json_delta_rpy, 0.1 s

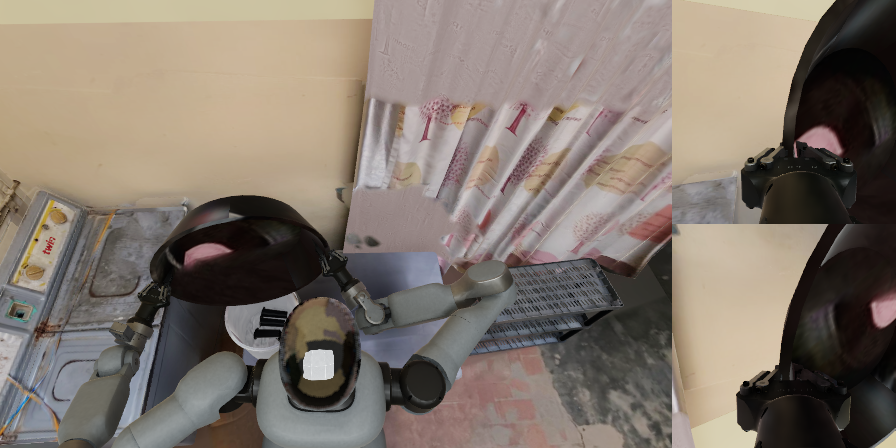R 451 40 539, 77 61 18, -62 78 0, 12. L 348 480 521, 98 -21 0, -21 -98 -1, 12. Camera -176 -17 1560, 56 0 -83, 2 -100 2

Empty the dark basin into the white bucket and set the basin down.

{"right": {"position": {"x": -2.9, "y": -0.8, "z": 1.1}, "rotation": {"roll": 0.2, "pitch": -0.9, "yaw": 0.0}, "grip": 0.00}, "left": {"position": {"x": -2.7, "y": -0.4, "z": 1.3}, "rotation": {"roll": 0.2, "pitch": -0.8, "yaw": 0.0}, "grip": 0.00}}
